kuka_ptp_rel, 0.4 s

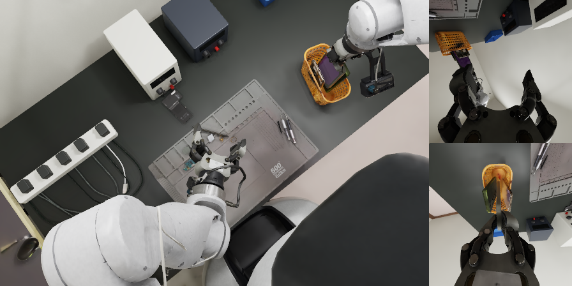R joints -115 43 86 -112 -124 -25 -31, 330 -398 207, 3 -3 -100, 25 97 -2, 9. L joints -26 -98 67 -119 131 -40 -62, 361 -49 227, 62 -67 -41, 78 54 31, 96. Camera 237 59 1081, 13 -10 -99, -61 -79 0

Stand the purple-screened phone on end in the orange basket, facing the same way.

R: PTP_REL {A1 -8.66, A2 0.59, A3 4.43, A4 3.88, A5 1.18, A6 -0.43, A7 1.67}
R: GRIP(0.0)
L: GRIP(96.9)
